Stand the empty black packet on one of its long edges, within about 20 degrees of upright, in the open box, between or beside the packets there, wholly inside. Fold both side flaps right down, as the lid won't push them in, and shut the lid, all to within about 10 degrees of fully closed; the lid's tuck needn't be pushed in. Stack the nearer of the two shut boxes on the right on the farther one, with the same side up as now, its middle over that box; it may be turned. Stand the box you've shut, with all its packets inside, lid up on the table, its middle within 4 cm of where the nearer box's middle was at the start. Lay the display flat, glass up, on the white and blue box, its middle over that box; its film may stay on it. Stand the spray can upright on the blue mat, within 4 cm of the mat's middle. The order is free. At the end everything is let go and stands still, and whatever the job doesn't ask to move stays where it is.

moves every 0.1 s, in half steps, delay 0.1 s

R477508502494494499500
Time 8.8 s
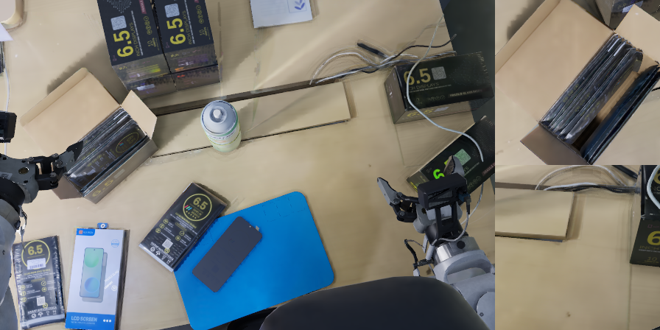C578 R574734303471524593596500530121e607715167 L428698306509556582599504487121e420711193

R457516504491486496500
R425524508487476493495
R404532511481472492495
R390532512479466490494
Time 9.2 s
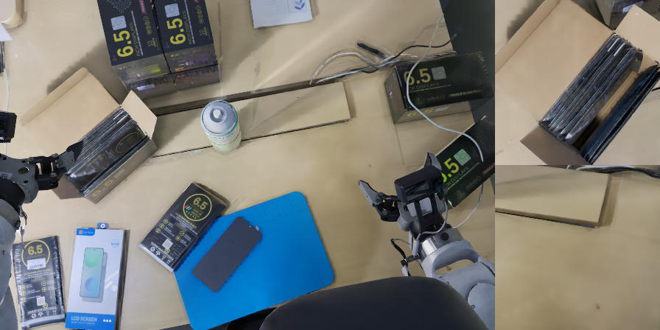C578 R563739303462534586591501540118e608719173 L428698306509556582599504487121e420711193

R384532511482462488500
R382530509482458486495
R383530507482456486500
R389526506485456485495
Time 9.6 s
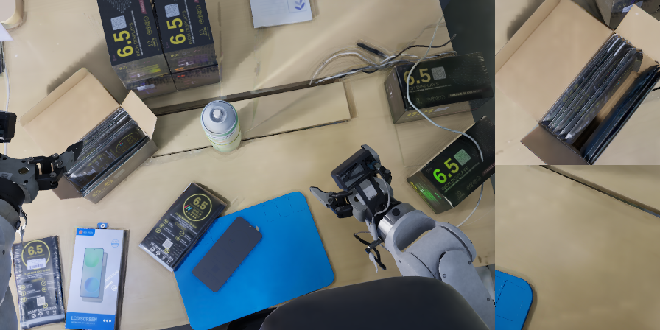C578 R540748303444551565576502564112e607727192 L428698306509556582599504487121e420711193

R394526501487456483500
R397520497489454482500
R399518493492454480500
R404514492493454480500
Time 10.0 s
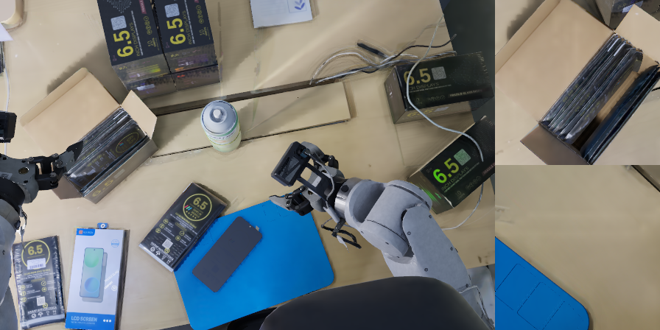C578 R518754301435566538551502586108e601731214 L428698306509556582599504487121e420711193

R409514487495452481500
R415512484497452481494
R420510481498452479494
R427506478500452480500e458464596
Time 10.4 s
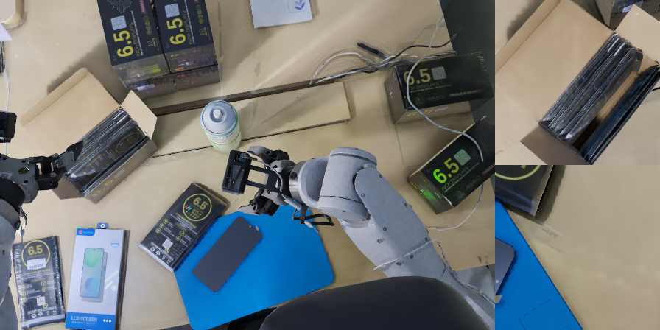C578 R501759297437577511518501598105e591729233 L428698306509556582599504487121e420711193

R429504477504452480500e462456595
R441508477506452479500
R442504473506452479500
R442500471506452481500e444442571
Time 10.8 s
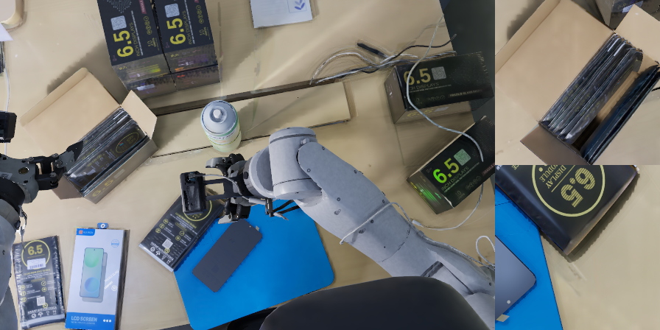C578 R488761291448585492483499599103e582721249 L428698306509556582599504487121e420711193

R445496467508452481500e445434567
R458498474512452480500
R457496470512452482500
R460494466509454483500
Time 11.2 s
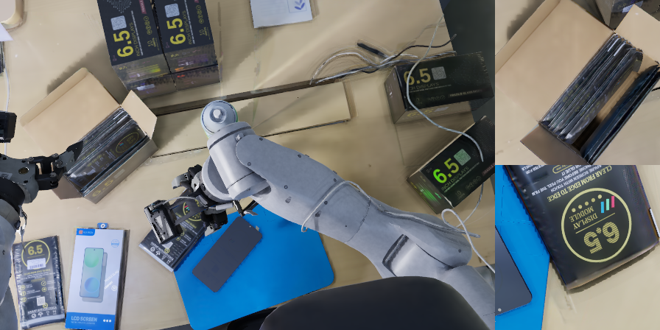C578 R478761284466592481449499586103e570709261 L428698306509556582599504487121e420711193

R462494466509458485500e452388562
R477496483513464486500
R490498498517470485500
R497498504512484490500
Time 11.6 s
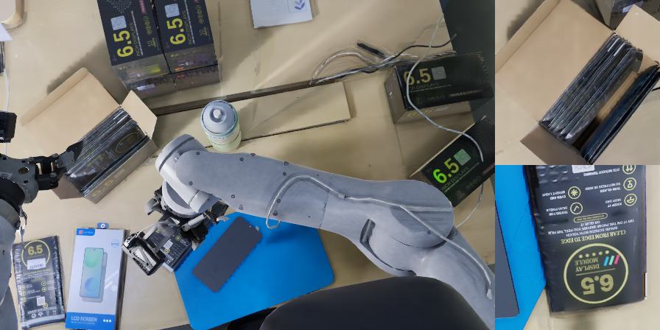C578 R471760276480595476427502569103e559691269 L428698306509556582599504487121e420711193

R502498511507494495500
R501500504
hold
hold
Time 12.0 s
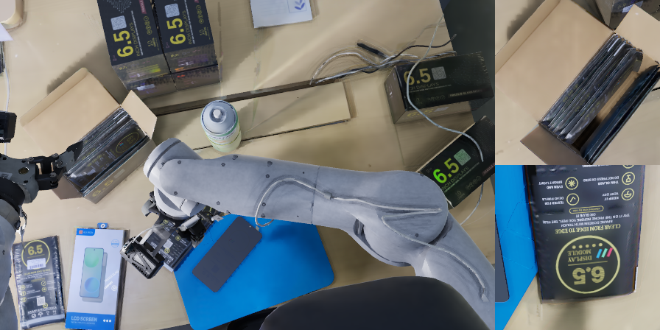C578 R471760277484596479424501565103e556683271 L428698306509556582599504487121e420711193

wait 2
R508516512505500497500
R516532523507500493500
R528558536510500490500
R536574549517498487500
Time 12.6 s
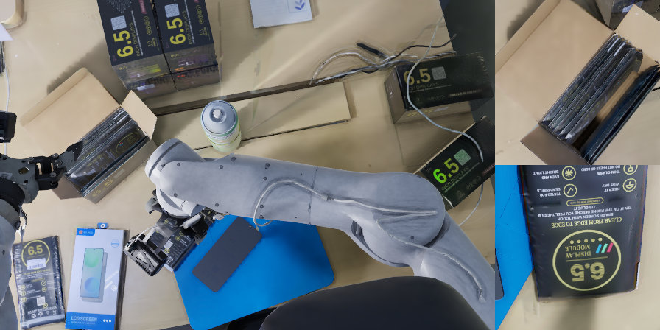C578 R472765280486597482424501565103e555684270 L428698306509556582599504487121e420711193

R534580545515500486500
R526578533512500488500
R513562517507500493500
R504548501
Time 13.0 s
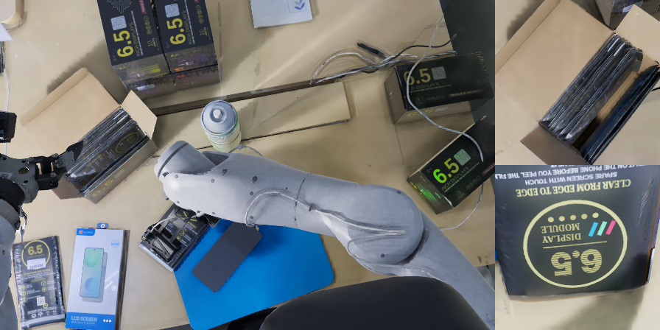C578 R478780289494600492424500565103e550685267 L428698306509556582599504487121e420711193

R500526498500500498471
R502510498500500498471
R500502500500498500482
R503500505500500500491
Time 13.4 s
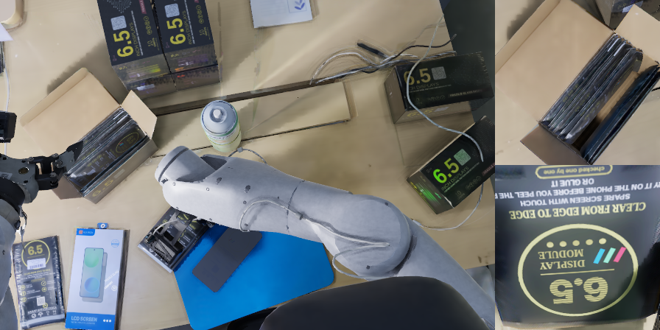C578 R478784288495600492424501565083e547687264 L428698306509556582599504487121e420711193

R506498501500500498491
R504500501500500500491
hold
hold
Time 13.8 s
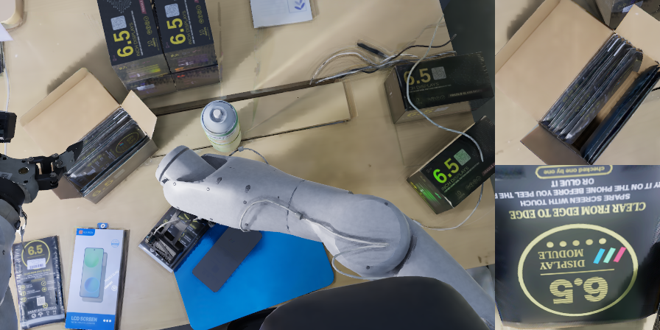C578 R479784288495600492424501565083e547686265 L428698306509556582599504487121e420711193

hold
hold
R501474506504502501490 L515508497490508498488
R502450511507504503490 L527516495480516498488
R515432531522510510490 L540520495472524499476e439438521
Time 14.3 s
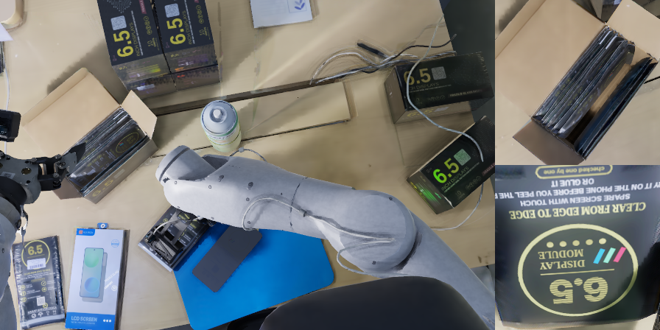C578 R479781289494600494425500566083e551684267 L430699305512560579598502483113e418709194

R527426552536518515490 L548526493466530498482e432420528
R544426547541518518490 L551532489462534499475
R550428536545514521490 L557534490462536499483
R564426516547508521490 L562532495464536497479e470436562
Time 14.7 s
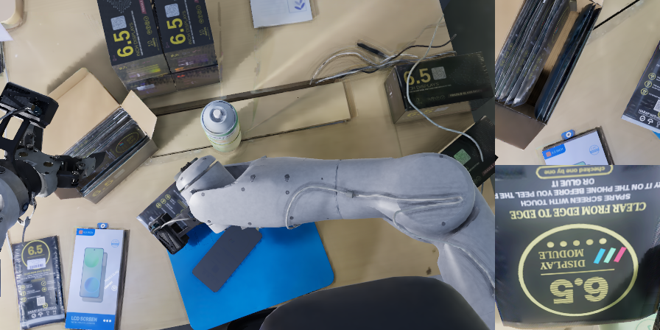C578 R483766298483596523435472571083e567676277 L441705303530577556592492461083e409697202

R572422505547504521490 L564532496464536495487e469420559
R576420494545502521490 L560536493466536498484
R575420490543500520490 L563536491466538496489
R563438487534498516490 L567538492467540494488e503428580
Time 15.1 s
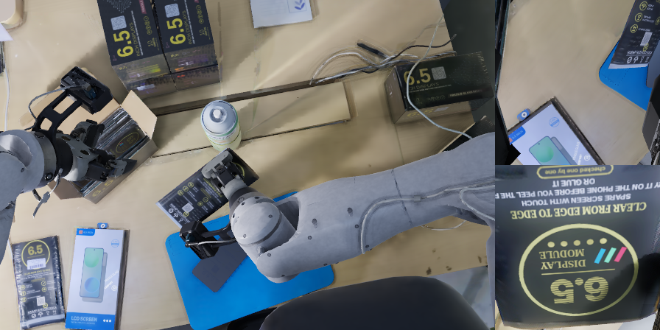C578 R496748300469577555446438557083e585669282 L456712301545586524577476441061e405684216

R551454487526500513490 L566538494466538496492
R530478493513500505490 L570540495468538496492
R511498494 L572540495469540494495
L568540494471538494500
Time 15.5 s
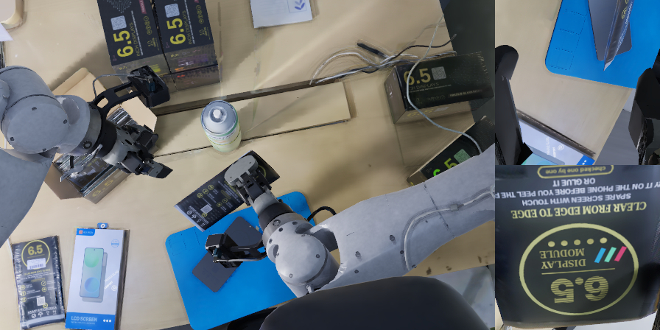C578 R504740298463565566451426546082e593666282 L471720299553584488555456429049e410671234

L564540496472538497500
L553534498476532498500e595430589
Re491480502 L538530501482524501500
Re491480502 L514520503491512502500
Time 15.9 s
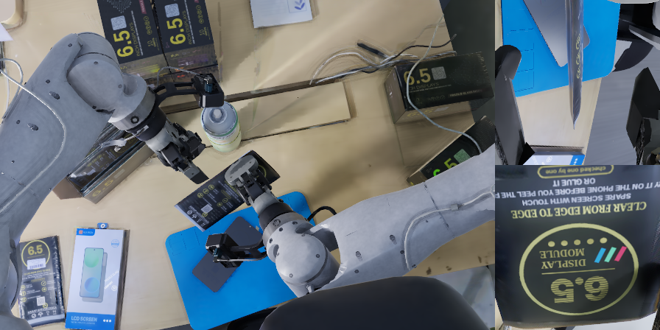C578 R505740298464566566451426546082e593666282 L486727297552575459531438428047e426659252

L493512503499502508500
L493502503
hold
hold
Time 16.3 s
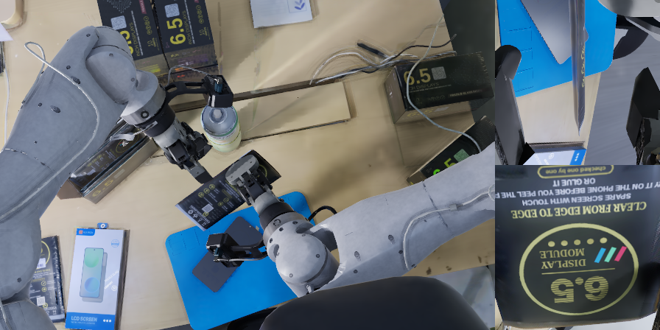C578 R505740298464565566450426546082e592664282 L486729297549575456531438428047e432655257

hold
hold
hold
hold
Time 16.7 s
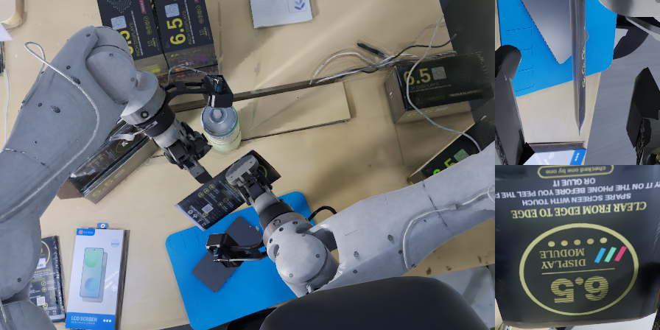C578 R505740298464565566450426546082e592664282 L486729297549575456531438428047e432655257

L507510493500500500493
L515520486500502500493
L520528479500502500488
L524532478500502500491
Re492484500 L521530477500502500484
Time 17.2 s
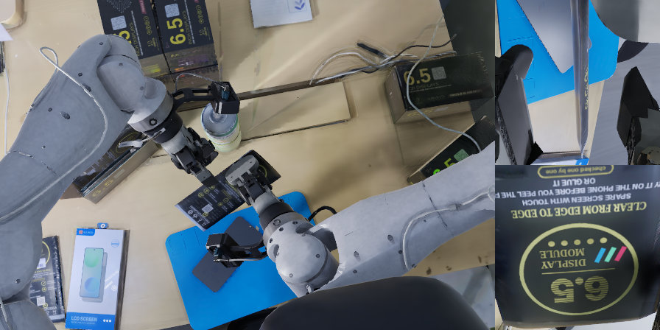C578 R505740298464565566450426546082e591663282 L489733295549576456531439427036e432656256

Re490480500 L518526481498500500488
L510514488498500500472
L503506494500502500477
L503502496500502500490
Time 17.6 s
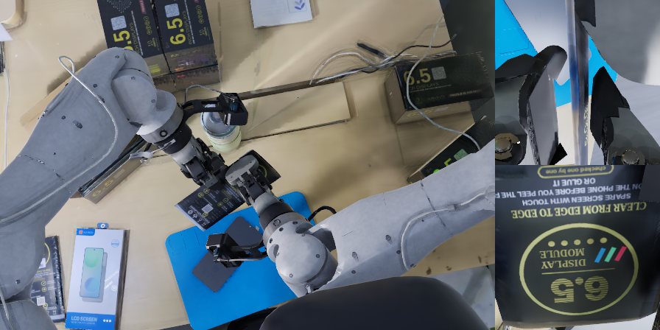C578 R505740298464565566450426546082e590662282 L492737293548576456531438428010e432657256

L503500496500500500493
L503500496500500500493
L503500496498502498493
L502500498
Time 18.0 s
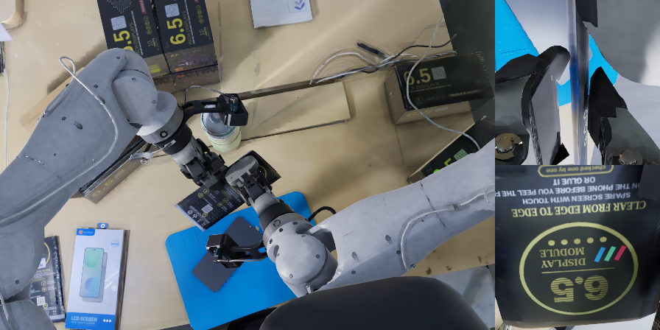C578 R504740298464566566450426546082e590661282 L492737292548576456531438428008e432657256

hold
R502500502500500500523
R502500502500500500523
R502500502500500500516
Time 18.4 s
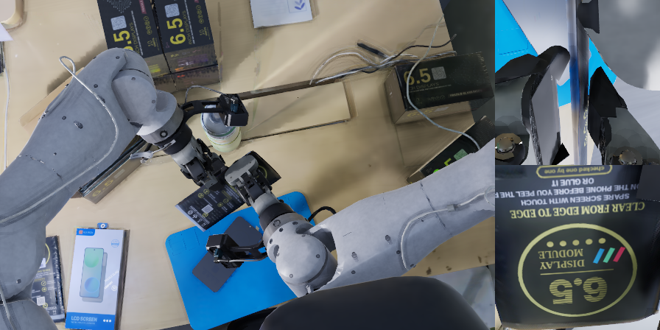C578 R504740298464566566450426546094e590661282 L492737292549575456530438428008e432657256

hold
hold
hold
hold
R511484484500500500513
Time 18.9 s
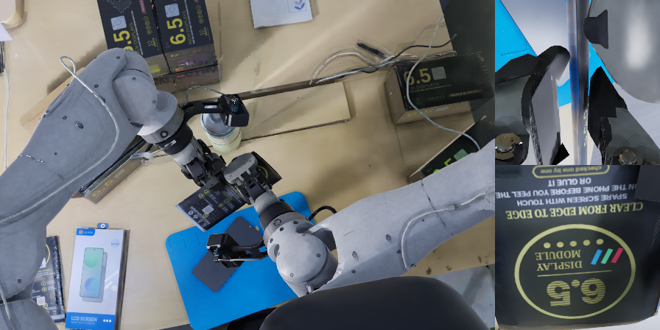C578 R505740298464566566450426546104e591661282 L492737292549575455530438428008e432658256

R522470468498500500513
R561476477484494497512 L492490499
R599486494473490493505 L486480497500500502493
R631494518467494490500 L444478506514494515493e458454472
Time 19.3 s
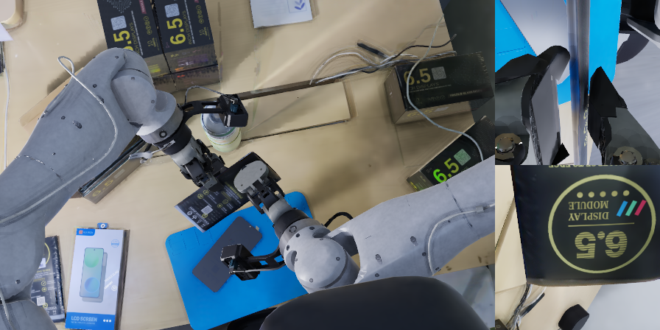C578 R513737293462572559446432549118e601656280 L491736292548575455530438428008e431656255

R636498523465492489500 L406484511526486523493e428440448
R639498528467498490500 L379490524534480527493
R639500528469502492500e630504402 L376496534534480527493
R637500528471504493500e609520404 L375496540534482527493
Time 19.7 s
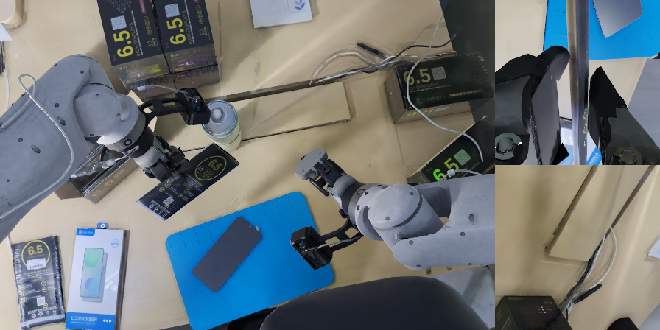C578 R539738295466588534436452560120e630648266 L472734296538589476547459422008e419648246

R638502526471508493500 L376498544534480525493
R634502525471508491500 L384500541530482522493e454510443
R636504525471508491500 L391502539529482522493e461518450
R634504523473508491500 L417502531523486517493
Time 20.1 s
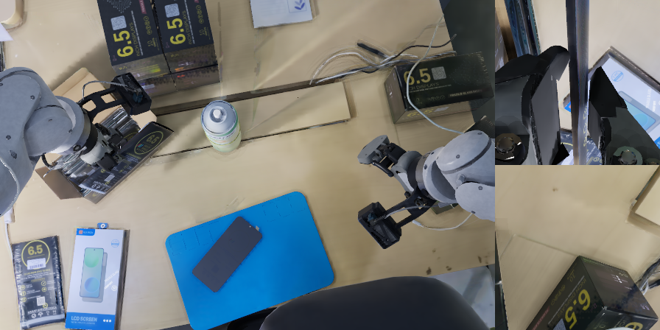C578 R567740298473596513434472570120e646650251 L446734305521598503563488423008e410646235

R634506521473508491500 L434500524518490514493
R624504521476508489500 L465500512511494506493
R627500526479506484500e468426516 L489500502
R602500519482504488500
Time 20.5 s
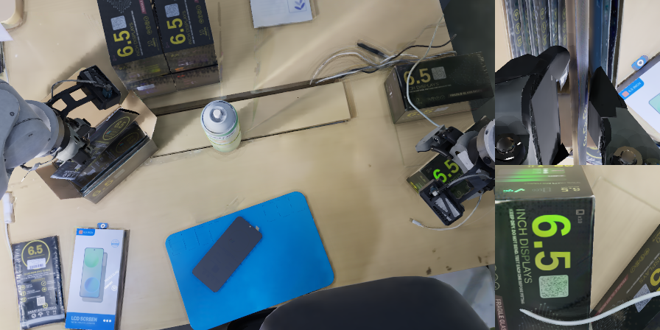C578 R593742300479598494436491576120e647644246 L435734310513598514568501427008e406647230

R583502515486504489500
R541502508493504495500
R514502503e486484510
Re489484506
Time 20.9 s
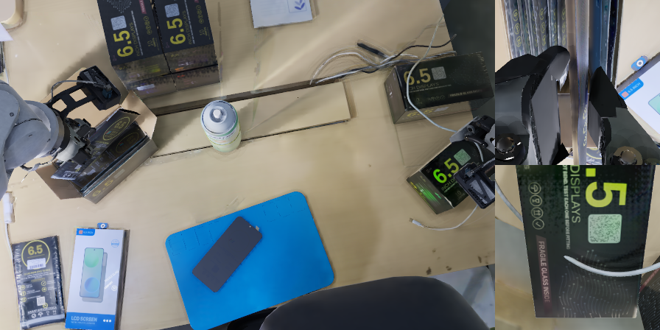C578 R606742303483598486438500578120e644638249 L435734310514598514568501427008e406647230

hold
hold
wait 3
L502518498
L506534499
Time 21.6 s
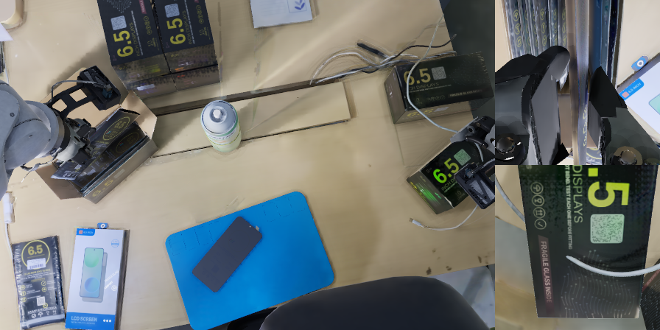C578 R606742303484598486438501578120e643637249 L435735310514598515568502427008e406647230

L505542495
L502540498
L495530495498500502493
L490520490
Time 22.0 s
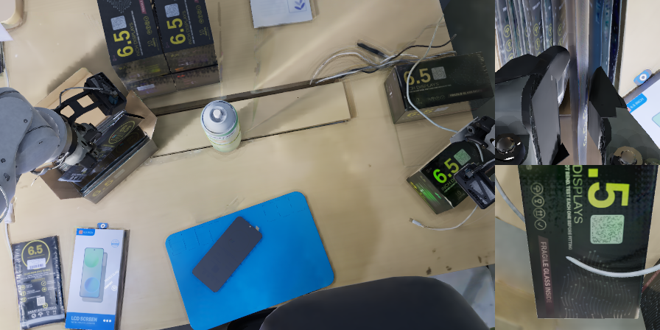C578 R606742303484598486438501578120e643637249 L436742309514598515568502427008e406649231

L488510490
L484506487
L497510495490500508493
L505518505485500515493
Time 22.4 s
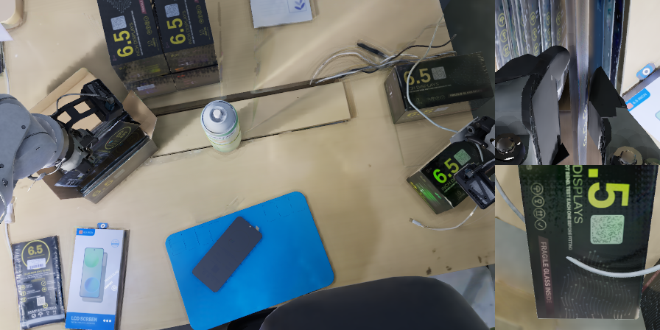C578 R606742303484598486438501578120e643637249 L434744308512598513568502427008e407650232

L513526508482502519493
L512532510482500519493
L509548508490500512493e531532538
L504564501e515544519
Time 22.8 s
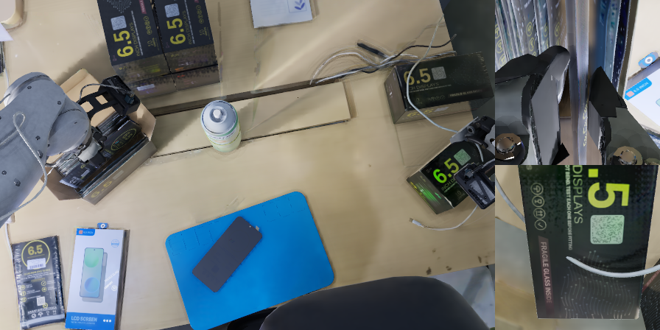C578 R606742303484598486438501578120e643637249 L436749310500600502567502426008e414652241

L501562496
L502552498
L500528500
L500510498
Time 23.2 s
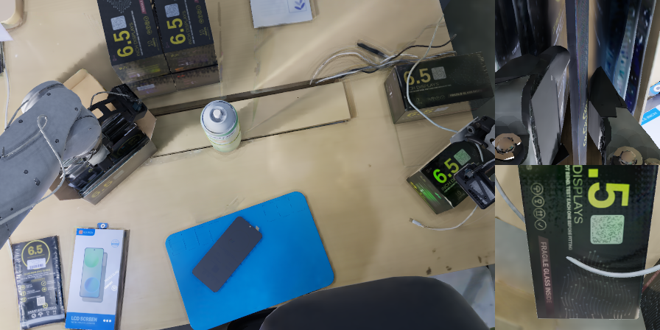C578 R606742303484598486438501578120e643637249 L436760310499600501568502426008e416658244

hold
hold
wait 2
L500500500500500500517
L500500500500500500517
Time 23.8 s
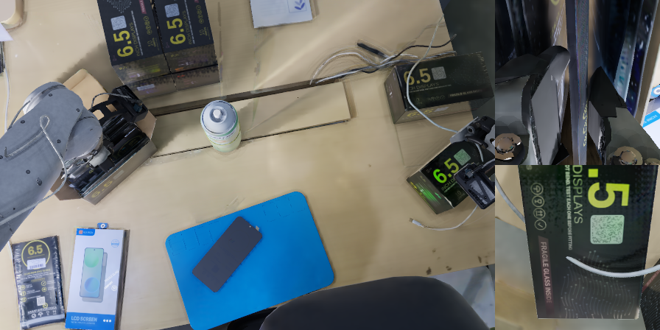C578 R606742303484598486438501578120e643637249 L436761310499600501568502426010e416659244

L500500500500500500512
hold
hold
hold
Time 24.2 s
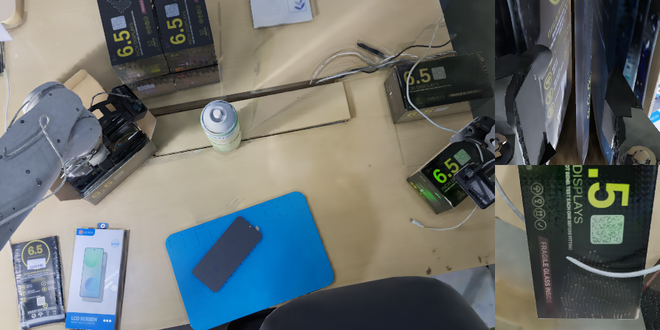C578 R606742303484598486438501578120e643637249 L436761310498600502568502426023e416658244

hold
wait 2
L509478504500500498483
L516454511500500498483
L544448547505498495485
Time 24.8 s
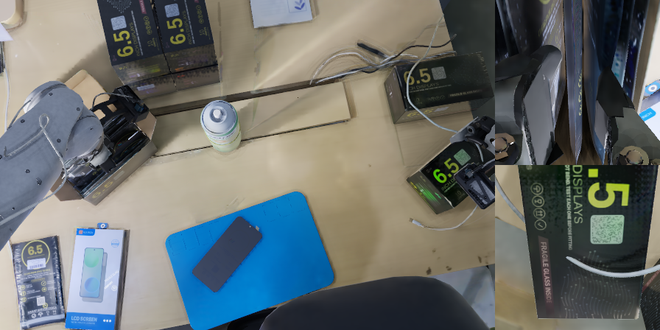C578 R606742303484598486438501578120e643637249 L437758309499600500568501426010e417658245

L572456574508496491500
L590466586513498486500
L587472588517500483500e541522532
L590484586523508474500e529532520
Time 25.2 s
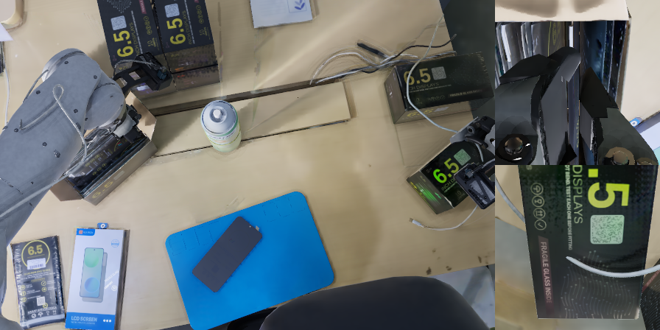C578 R606742303484598486438501578120e643637249 L453750323507599507568500427000e424658251

L596492585531514465500
L566522561528512471500
L538546538522510478500
L503558507510504490500
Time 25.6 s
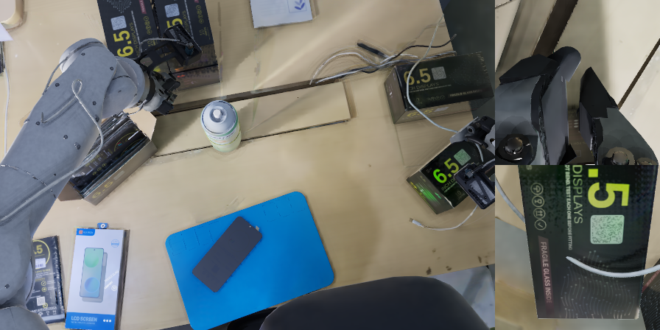C578 R606742303484598486438501578120e643637249 L470751338530592524561501421000e428664254

L482556488
L483532493
L486512497
L479490494
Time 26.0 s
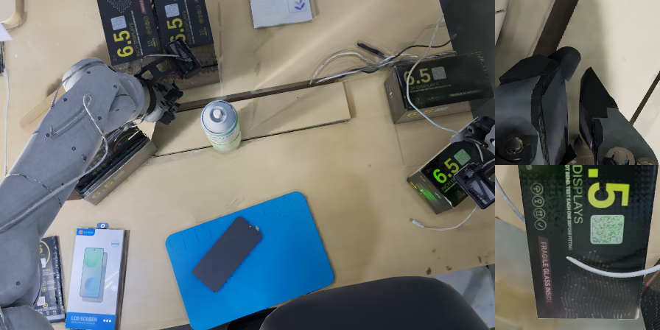C578 R606742303484598486438501578120e643637249 L470760336534591526560501420000e428669252

L467480482
L461472479e457490470
L462470475e457490468
L468468476
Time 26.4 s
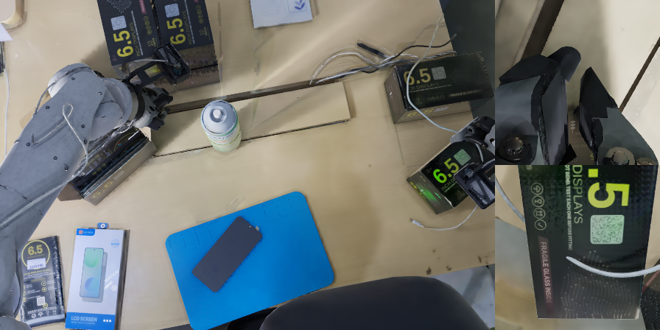C578 R606742303484598486438501578120e643637249 L464756332533591526560501420000e422667248

L468468476
L462480477
L456492475
L453506477
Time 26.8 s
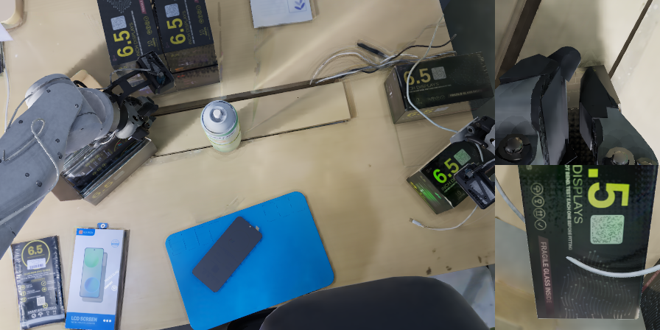C578 R606742303484598486438501578120e643637249 L458752326534591526560501420000e415665242

L453516481
L458526484
L464530487
L469532490
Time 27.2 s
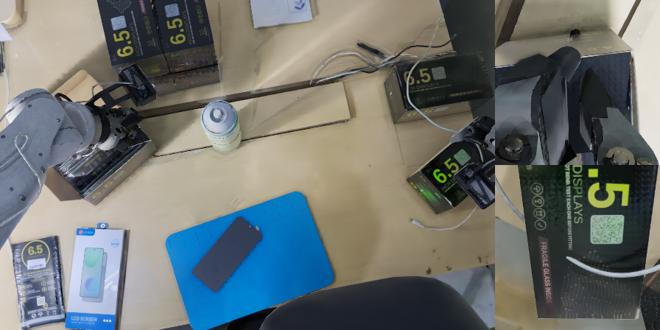C578 R606742303484598486438501578120e643637249 L451756322534590526560501420000e411665238

L471532493
L474496489498496500500
L472464487498492502500
L445452465496480499500e460484442
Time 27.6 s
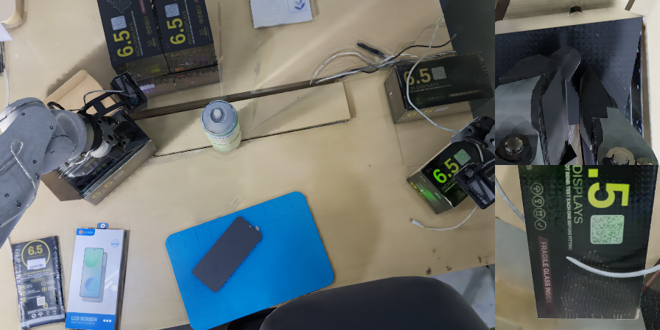C578 R606742303484598486438501578120e643637249 L447758320533591525561500421000e409666235

L423452445493468497500e450486417
L403460429489460496500
L408460426489460496500
L408466424489462496500
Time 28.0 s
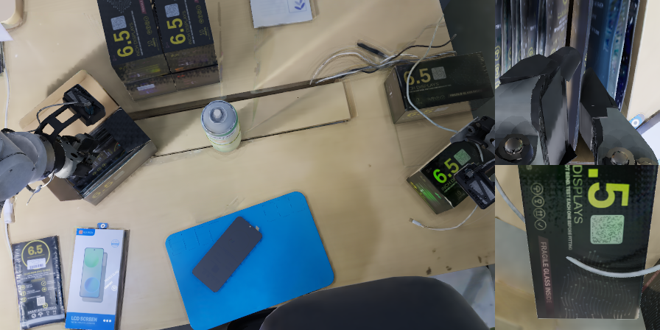C578 R606742303484598486438501578120e643637249 L432749307530592526577493437000e401662220

L409474420487464493500
L420506414484474489500
L433534410483486485500
L451562448485494485500
